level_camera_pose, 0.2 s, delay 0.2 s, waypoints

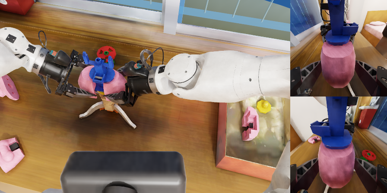R -104 699 424, -84 50 20, 22 -2 97, 72. L -160 700 437, 85 49 -17, -21 3 -98, 72. Camera 854, -1 87 49, 100 1 0
R474675356416550520522498597072 L460675359585549483479503402072

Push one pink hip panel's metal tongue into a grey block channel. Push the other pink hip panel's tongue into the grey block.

R474675356416550521523499597031 L463675358585550484480503402031
